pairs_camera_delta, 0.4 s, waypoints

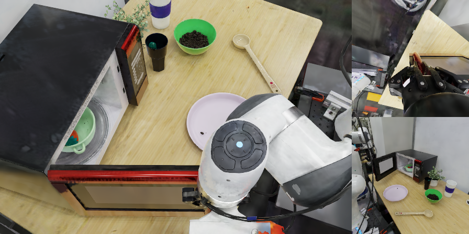R 79 188 741, -1 45 89, -100 -1 0, 23. Camera 972, 0 -54 -84

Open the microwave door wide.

position x=-4 y=+12 z=-6 rotation rx=+0.3 ry=+1.5 rz=+1.3 grip=-23
